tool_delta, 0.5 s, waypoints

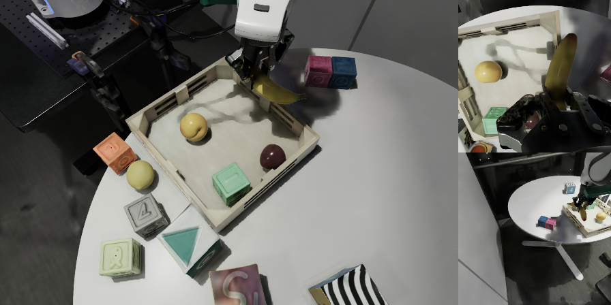R 57 459 402, 1 100 -1, 85 0 53, 33. Camera 571, 0 89 46, 100 0 0

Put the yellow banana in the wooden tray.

R474431548500501458467
